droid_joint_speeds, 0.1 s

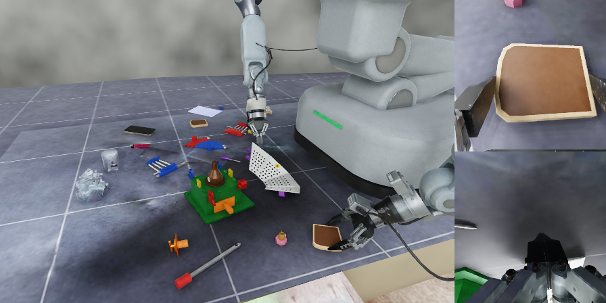R joints -19 33 -89 93 -149 2 0, 196 -179 42, 9 49 -86, -98 18 0, 0. L joints 78 -36 32 -72 -40 -33 -9, 201 292 10, 66 -37 -65, -49 -87 -1, 86. Camera 642 747 584, -28 -83 -48, -95 31 0

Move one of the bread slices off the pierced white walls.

[0.00, 0.00, 0.00, 0.00, 0.00, 0.00, 0.00, 1.00, 0.00, 0.01, 0.00, -0.01, 0.00, 0.01, 0.00, 0.04]
